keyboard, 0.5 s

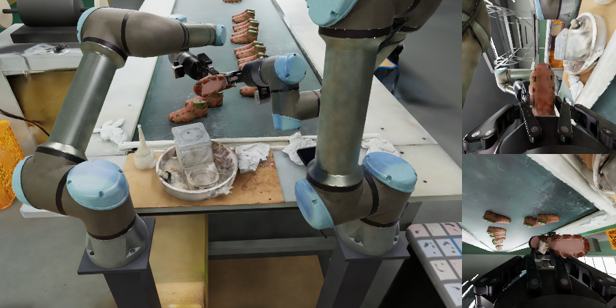R 5 465 1009, -48 42 77, -85 0 -53, 36. L -56 491 1023, 54 0 -84, 0 100 -1, 59. Camera 690, 0 62 79, 100 0 0

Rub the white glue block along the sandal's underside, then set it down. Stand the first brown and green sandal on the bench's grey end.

R> a41 r6 s24 x36 L> d1 r1 x40
